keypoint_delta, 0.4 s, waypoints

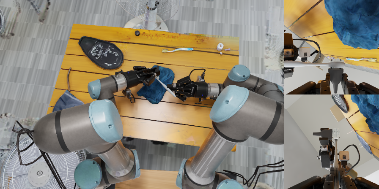R 50 1048 336, -99 -14 5, -15 81 -57, 11. L -10 1059 421, 83 39 40, -55 42 73, 26. Camera 1207, -7 96 28, 100 7 0

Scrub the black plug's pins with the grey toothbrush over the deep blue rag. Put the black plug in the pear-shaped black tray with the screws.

R502498496499509494502491507 L500500500514490481486511518
